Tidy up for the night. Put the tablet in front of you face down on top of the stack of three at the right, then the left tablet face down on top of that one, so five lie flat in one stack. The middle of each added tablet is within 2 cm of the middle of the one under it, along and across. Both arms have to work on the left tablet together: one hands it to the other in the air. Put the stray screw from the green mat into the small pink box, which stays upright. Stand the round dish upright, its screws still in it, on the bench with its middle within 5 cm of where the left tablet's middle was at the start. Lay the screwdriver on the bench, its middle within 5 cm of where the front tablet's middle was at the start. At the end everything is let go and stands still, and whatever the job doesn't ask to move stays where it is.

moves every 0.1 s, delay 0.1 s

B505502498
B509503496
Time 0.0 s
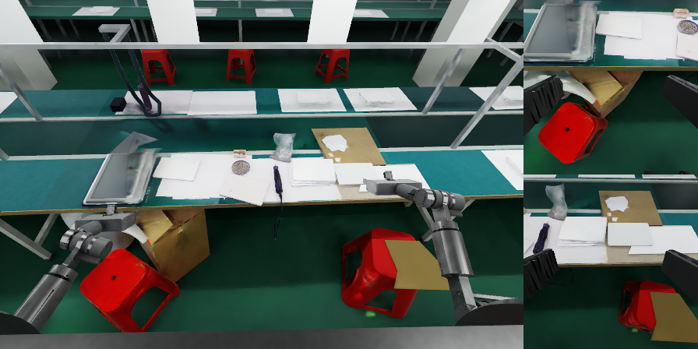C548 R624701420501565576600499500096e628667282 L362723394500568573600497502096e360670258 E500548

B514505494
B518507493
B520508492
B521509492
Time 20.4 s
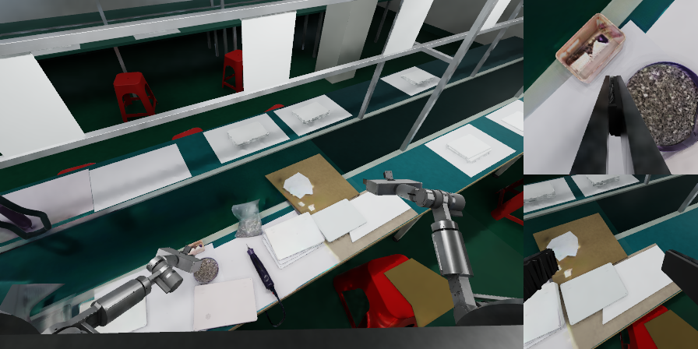C549 R626701422499565576600499503096e634667284 L426779373518585549594500465000e393668270 E500548

L493495521505500498500e501499510
L497499507e500500504
hold
hold
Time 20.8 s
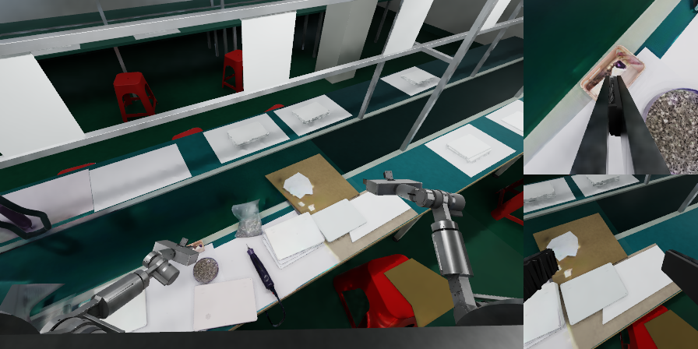C549 R626701422499565576600499503096e634667284 L424778378520583553594500466000e394667274 E500548

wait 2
L502503504
L503507507
L504507508
L504507508500501500500
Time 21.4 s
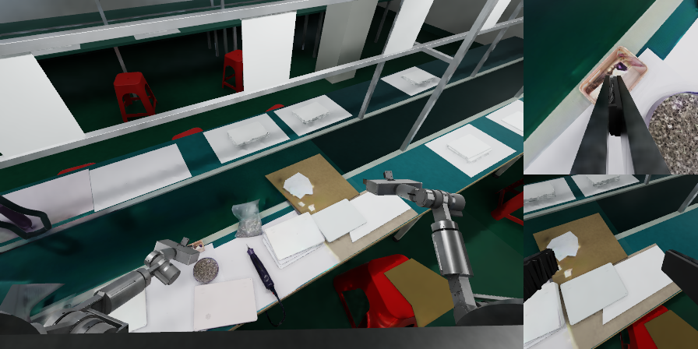C549 R626701422499565576600499503096e634667284 L425781380519583553594500465000e395666278 E500548

L504508508
L503508507
L502509505
L501510503
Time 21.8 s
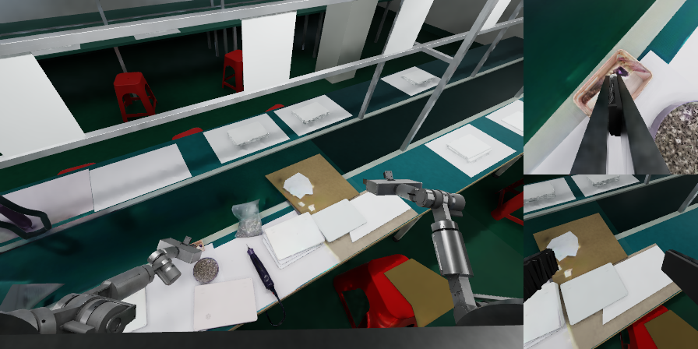C549 R626701422499565576600499503096e634667284 L426784383520583553593500464000e397664286 E500548

L501507502
L501504501
L500502501500499500514
L500501501500499500513
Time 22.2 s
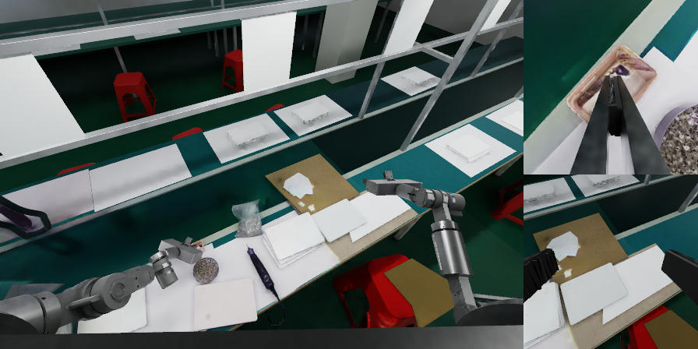C549 R626701422499565576600499503096e634667284 L426786383520583552593500464008e397663290 E500548

L500501500500499500505e500503496
Le500504496
Le499503496
Le499503496
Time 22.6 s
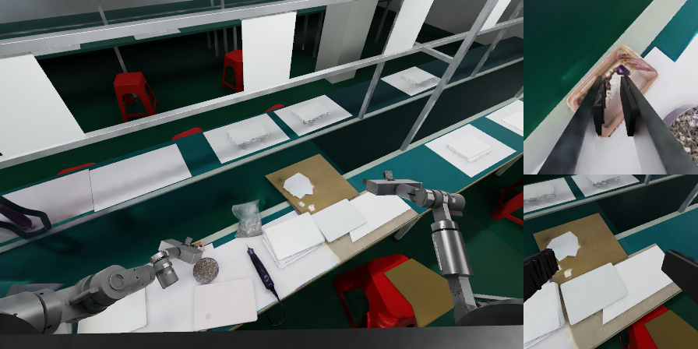C549 R626701422499565576600499503096e634667284 L426787383519583552594500465013e398662290 E500548

L500495500497498501500e507503490
L500489500493497502500e510502488
L507486501491497502500e511500494
L511486502490497502500e511497503
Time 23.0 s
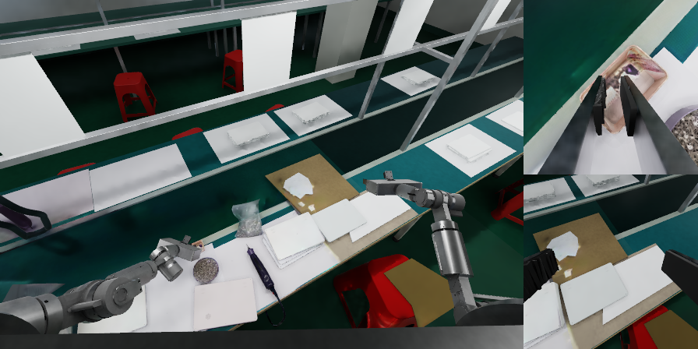C549 R626701422499565576600499503096e634667284 L425784383515587546595500470013e400661292 E500548

L508491507492497502540
L504495511492495502540
L503495513492495502540
L503495513492496503540e504471550
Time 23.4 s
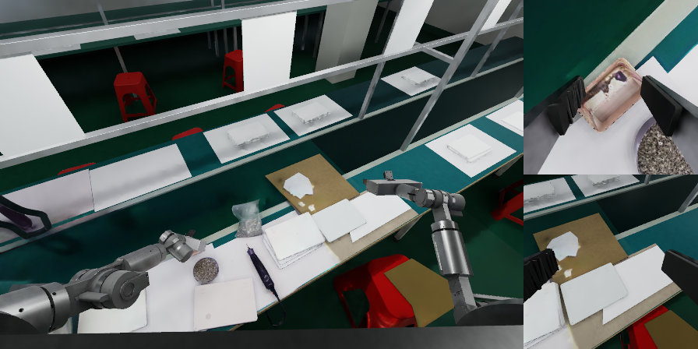C549 R626701422499565576600499503096e634667284 L428781386510593535597499476071e403655302 E500548

L504494513492496503524e506480543
L505495513493497502507
L505498509496498500500
L505499508496498501500
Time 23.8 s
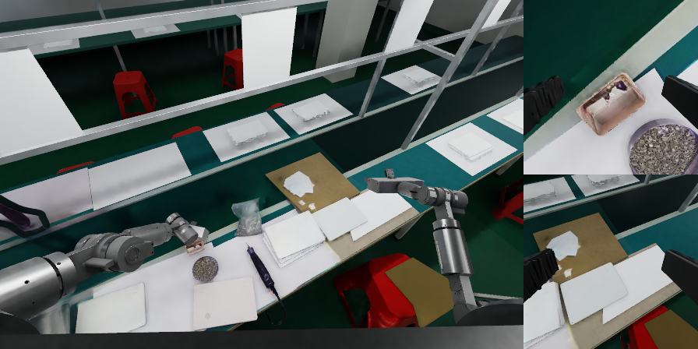C548 R625697424499565576600498503096e633667287 L428775392506596526598499481095e404645318 E500548

R500497500 L505498507494497501500
R500497500 L507498508495497501500
R500496500 L505499506
R500496500 L505499505497499500500
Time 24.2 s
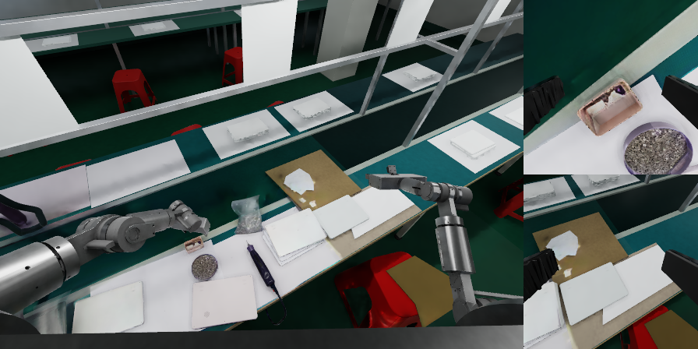C549 R625692423499565576600499503096e632667287 L428768395503598520599500484095e404638325 E500548

R500494499 L504498504495498500500
R500495500 L505499507496498500500
R500495500 L505499506497499501500
R500495500 L505499504
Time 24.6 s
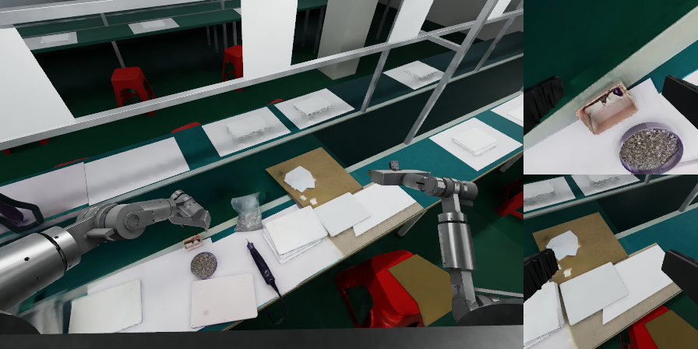C550 R629691417499565576600499502096e636670283 L433766391501599513599501487095e409638324 E500548

R500494499 L505496503494497501500
R500493499 L503491501491494501500
R500496500 L505497504492496501500
R500496500 L504494502493496501500e498514511
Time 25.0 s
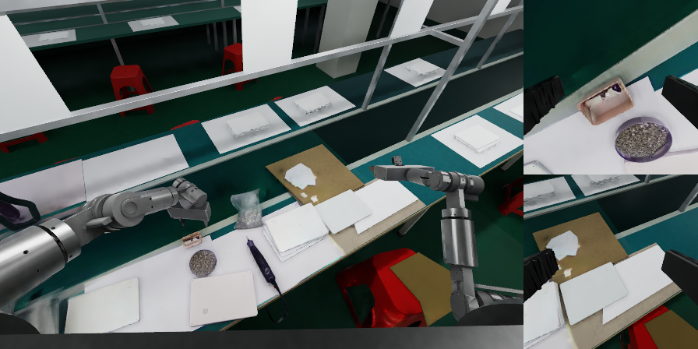C549 R629683422499566576600499503096e637669291 L434756395499600503600502493095e410633331 E500548

R500494500 L504497502492497502500
R500493500 L504494501493496501500
R500492499 L503496501494497501500
R500491499 L504501505496499501500
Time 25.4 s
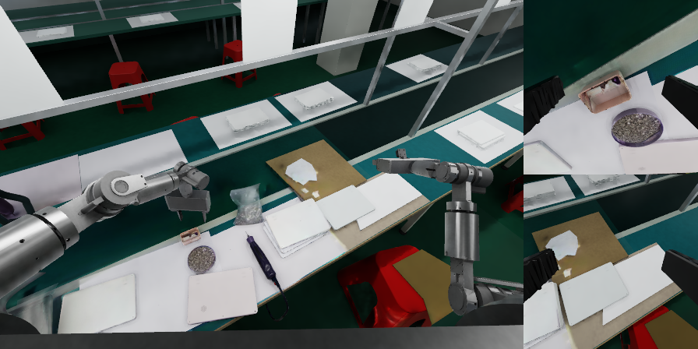C549 R627670421499566576600499503096e634663294 L431739394496600493600504498095e407623334 E500548

R501491499 L503503504
R500491499 L504502503
R500491499e500496503 L503500501
R500490499e500493502 L503499500
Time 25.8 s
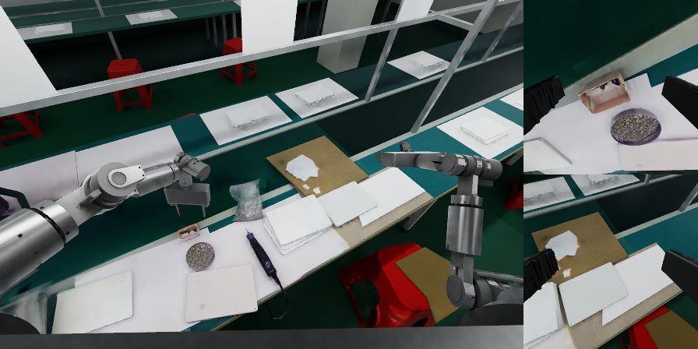C548 R629665422499565576600499502096e635663298 L433736396495599491600504498095e409622338 E500548

R500491499 L503499500
R500494499 L502499501
R500497500
hold
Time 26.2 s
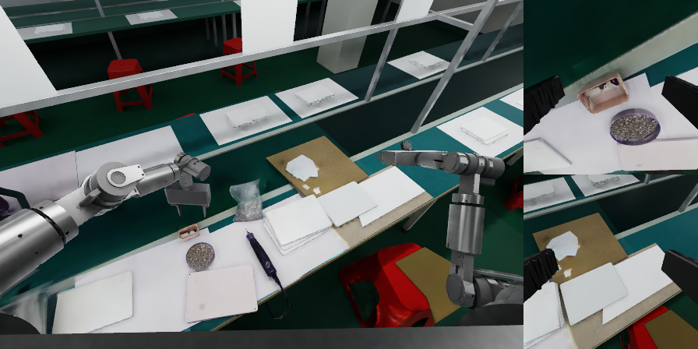C548 R629664422499565576600499502096e635663299 L433736396496599491600504498095e409622338 E500548

hold
hold
hold
L498500500e500501499
L491503499500497502500e500503498
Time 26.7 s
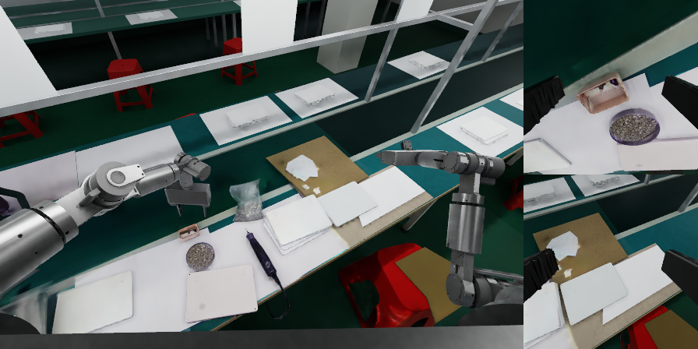C548 R629664422499565576600499502096e635663299 L433736397496600491600504498095e409623337 E500548

L483507498500494503500e500507495
L477509497500493504500e500510493
L473510497501491506500e501513490
L471510498502489507500e502515488
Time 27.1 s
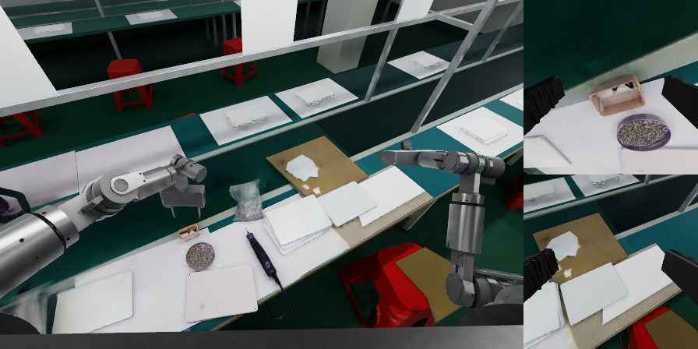C548 R629664422499565576600499502096e635663299 L424739396490599491599511509095e409627334 E500548

L473509498503489506500e501516486
L477506498504489505500e502518482
L483503499505490505500e501517482
L492500500506492504500e500517482
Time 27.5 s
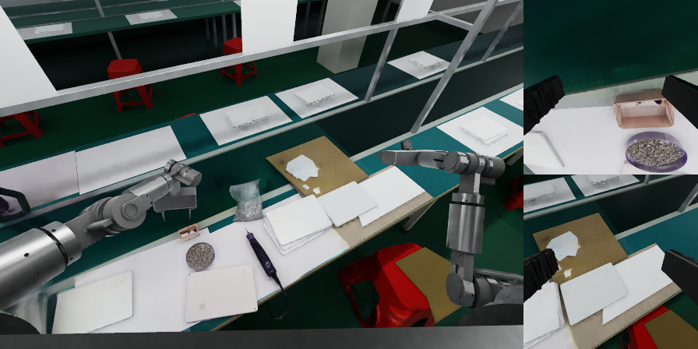C548 R629664422499565576600499502096e635663299 L414742395484598494595517526095e410635327 E500548

L503498498506494503500e500518479
L515497495506496502500e501518478
L528497490506498500500e502519476
L540497483505501498500e503519474
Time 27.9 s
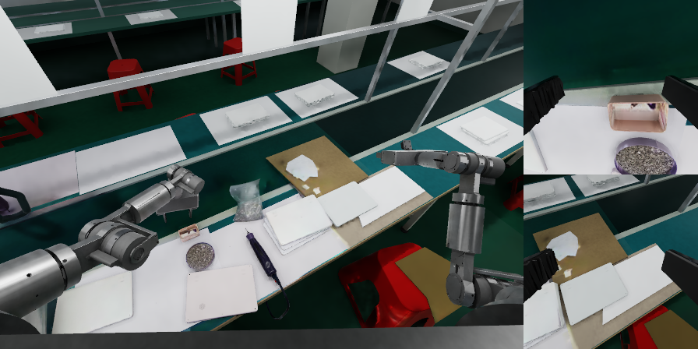C548 R629664422499565576600499502096e635663299 L420740394482598502592516535095e411642318 E500548

L549498475504503496500e503518474
L556500468502504495500e503516474
L559501459500506495500e504513476
L559501453499507495500e504513476
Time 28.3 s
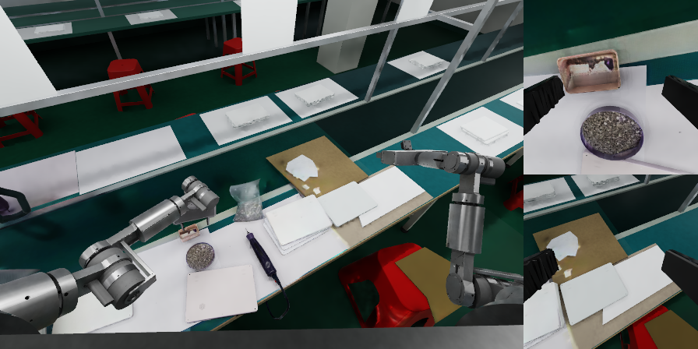C548 R629664422499565576600499502096e635663299 L444739381489599506595508530095e412649308 E500548

L556502447498507495500e503511477
L551502446497507495500e503510479
L543502449496507496500e503507482
L534501456496506497500e502506486
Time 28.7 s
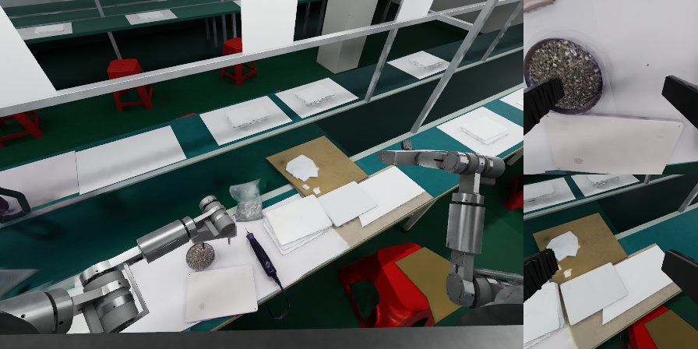C548 R629664422499565576600499502096e635663299 L467740359497600503598502520095e414653299 E500548

L524501467498504497500e501504489
L513500480e500503492
L504500492e501501497
hold
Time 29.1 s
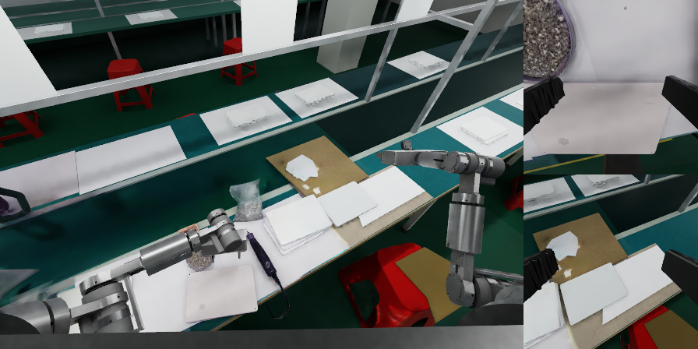C548 R629664422499565576600499502096e635663299 L473740350500600501599500516095e414655296 E500548

hold
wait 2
L500505500499501500500
L500510500
L500511500
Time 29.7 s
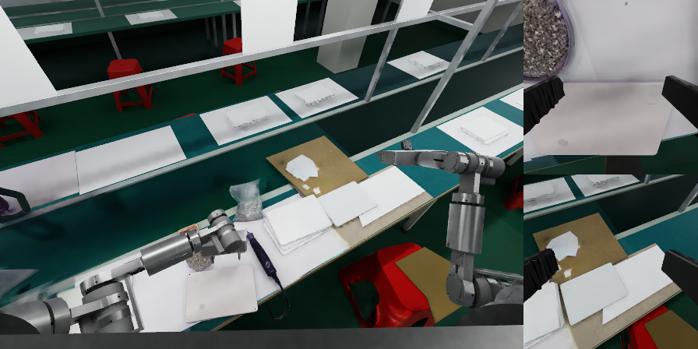C548 R629664422499565576600499502096e635663299 L473743350500600500599500515095e415655296 E500548

L500512500
L500512500
L500511500
L500511500e501495506
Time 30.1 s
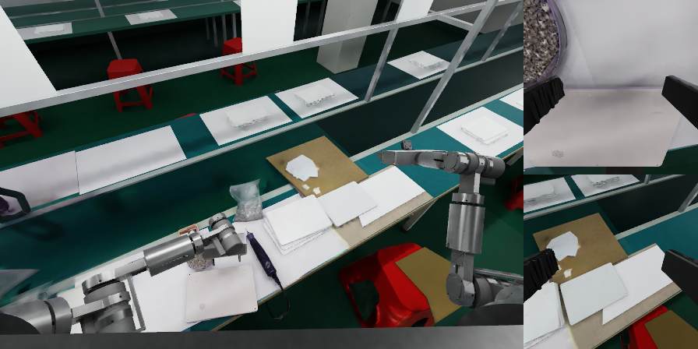C548 R629664422499565576600499502096e635663299 L473748350500600500599500515095e416654296 E500548

L501511500e502495507
L499511502
L500511501
L500508500
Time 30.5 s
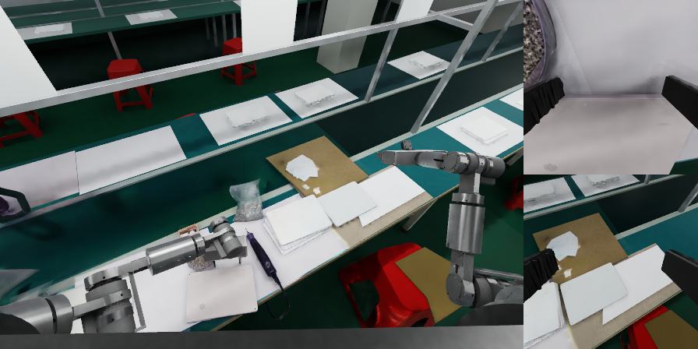C548 R629664422499565576600499502096e635663299 L474754350500600500599500515095e417653297 E500548

L500504500
L500501494500499500500
L499499488500498500500
L498500486499497500500
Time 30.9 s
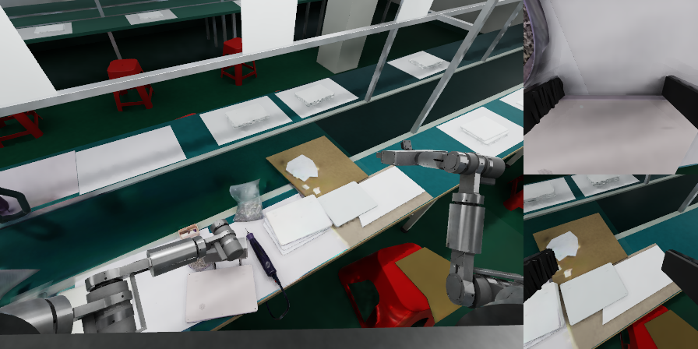C548 R629664422499565576600499502096e635663299 L474754347500600500599500517095e416654296 E500548

L498501486499496500500e490506496
L499500486500495500500e489506495
L498500486500496501500
L499500491
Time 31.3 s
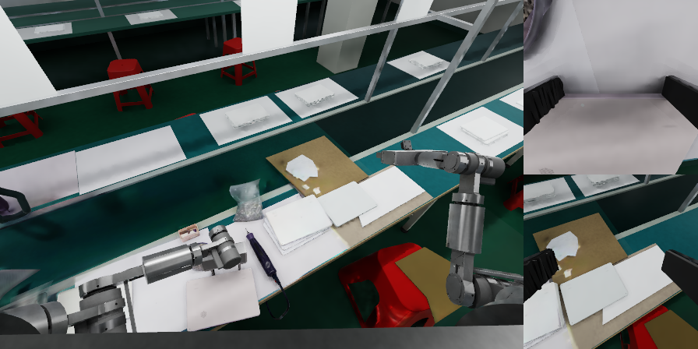C548 R629664422499565576600499502096e635663299 L473754342499600499597501523095e413656293 E500548

L499500492500497500500
L499500488500496500500
L499500491
L499500491500497500500
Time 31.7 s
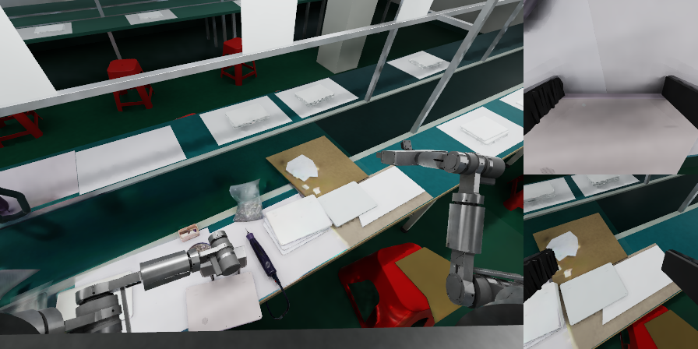C548 R629664422499565576600499502096e635663299 L473754338499600499596501526095e411658290 E500548

L499500488500496500500
L500500491e493502499
L500500492500497500500e493502500
L499499491501496500500
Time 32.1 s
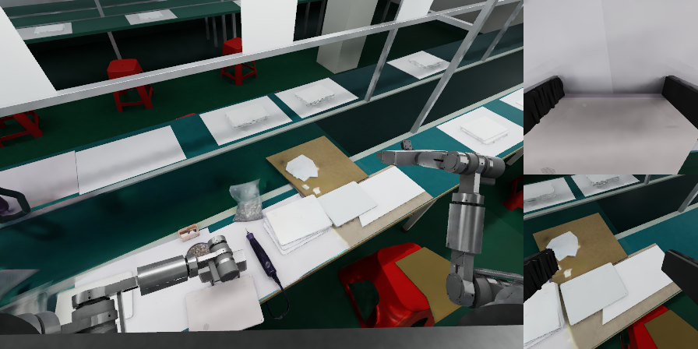C548 R629664422499565576600499502096e635663299 L473754334499600500595501531095e410660289 E500548

L500500491
L500500497
L499499501
L499494502
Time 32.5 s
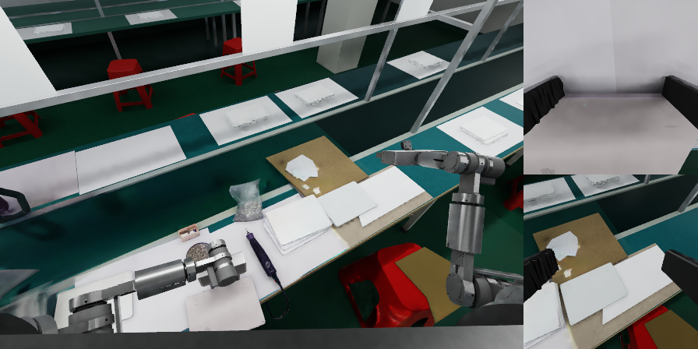C548 R629664422499565576600499502096e635663299 L473754332500600500594500533095e408661287 E500548

L499489503
L498488503
L497488503
L497488503
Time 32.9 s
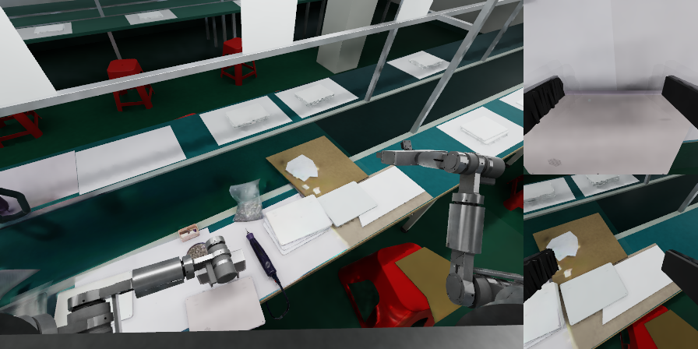C548 R629664422499565576600499502096e635663299 L472749333500600500594501533095e407661288 E500548

L496489502
L496489502
L496489502e493499506
L498493502e495499506
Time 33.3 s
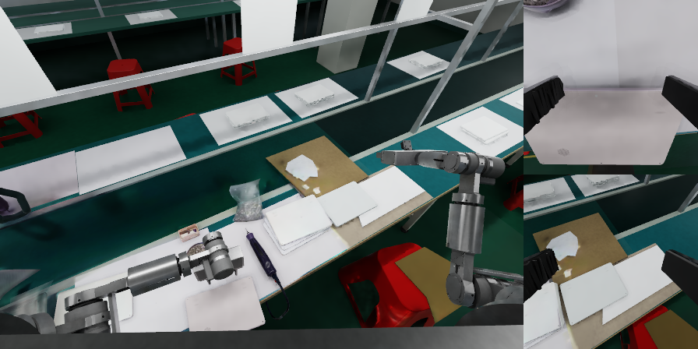C548 R629664422499565576600499502096e635663299 L471745334500600500594500533095e405661289 E500548

L499498502
hold
hold
R496503500500499498500e500501498
R484513499500495494500e498503492
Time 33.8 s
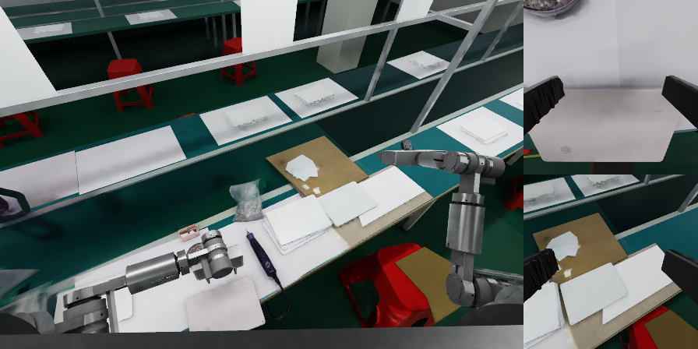C548 R628664422500565576600497503096e635664298 L471744334500600500594500533095e404661290 E500548

R467526496500489489500e496507484
R450539491501483484500e494510476
R435551484501478481500e493512468
R420560473502473479500e492512463
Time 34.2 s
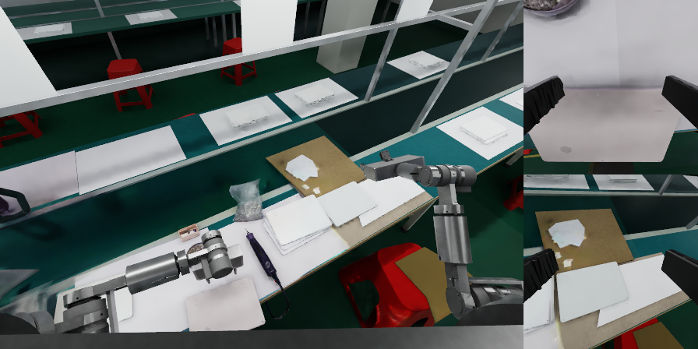C548 R608680418496564577593475526096e633667289 L471744334500600500594500533095e404661290 E500548

R406565459504469477500e492512457
R396569441505466477500e493510453
R388568423506463479500e494508451
R386564405508461482500e495506450
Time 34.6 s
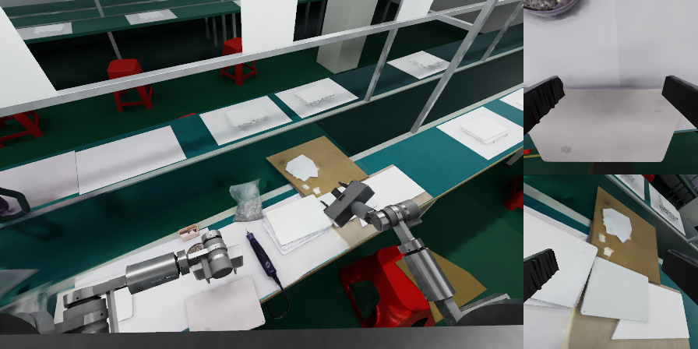C548 R564708394478560576556444561096e631671270 L471744334500600500594500533095e404661290 E500548

R388556388509460485500e496503449
R394545375510461488500e496500451
R403532369510463493500e497498455
R417521369510467496500e499496459
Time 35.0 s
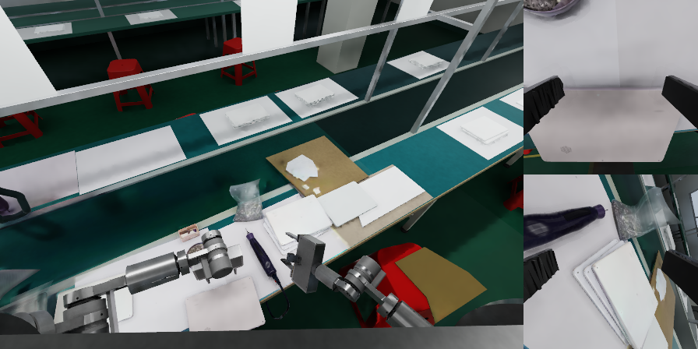C548 R519727341445555563504426567096e630672250 L471744334500600500594500533095e404661290 E500548

R433511378509471499500e499495465
R449503396507476501500e499495471
R466499422505484501500e499495479
R481498454503491501500e499497488
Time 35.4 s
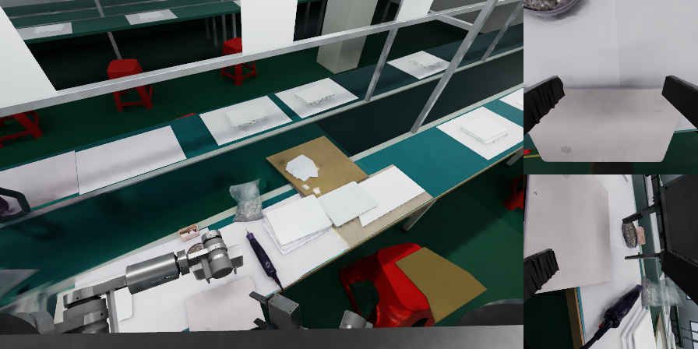C548 R498729297426548547482419556096e630670238 L471744334500600500594500533095e404661290 E500548

R493498483501496501500e500499496
R499500497
hold
hold
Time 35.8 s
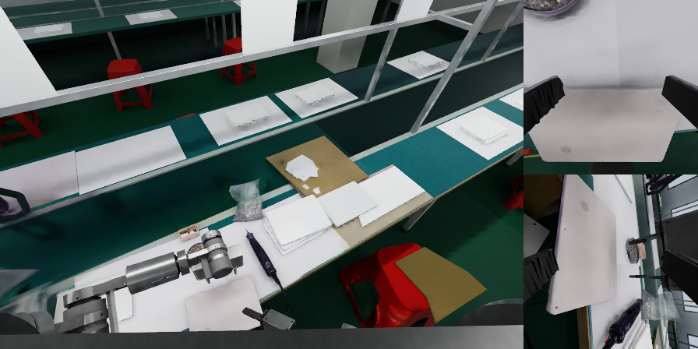C548 R496729292424547544481418554096e629670236 L471744334500600500594500533095e403661290 E500548

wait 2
R500505500 L494499501
R500511500 L488499502
R499512500 L486500503
R499512500 L486500503
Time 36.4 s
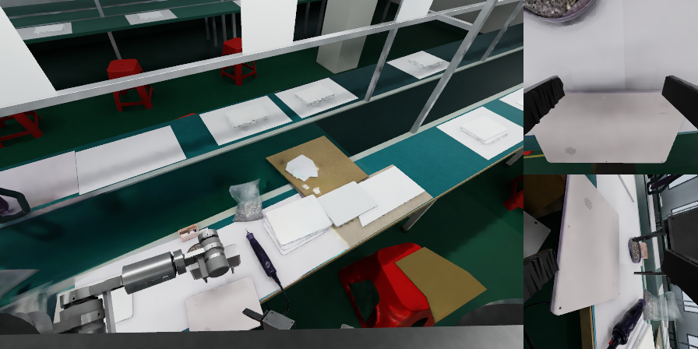C548 R496733292424547544481418554096e629670236 L467744335500600500594500533095e400662290 E500548

R500512500 L486499503
R500512500 L487499502
R499513500 L487500502
R499513501 L486500503
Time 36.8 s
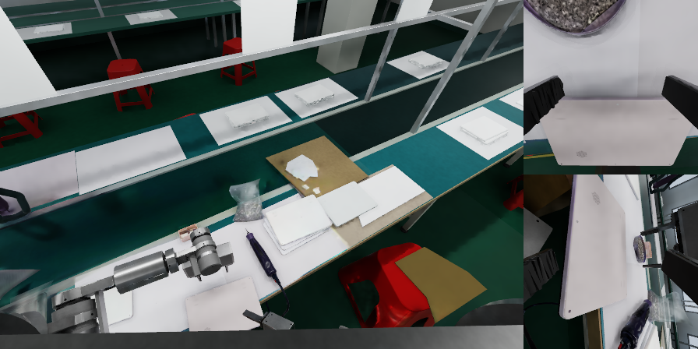C548 R496739292424547544481418554096e626670237 L461744336500600500594500533095e396663290 E500548

R500512501 L486499503
R500512500 L486499503
R499512500 L486500503500499500500
R499512500 L487500503
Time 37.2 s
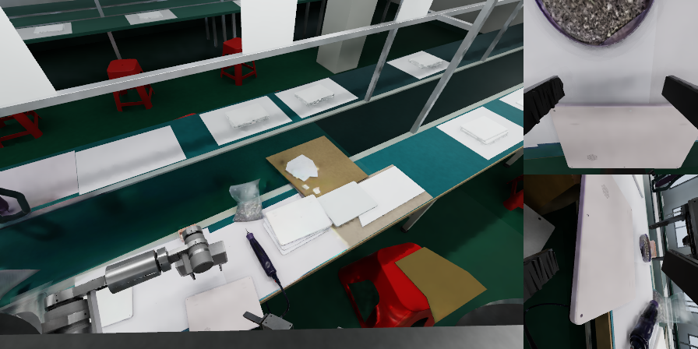C548 R496744292424547544481418554096e624670237 L455744337500600500594500534095e391664289 E500548

R499512501 L487500502
R499512501 L486499502
R499511503 L486499503
R498510506 L486500503
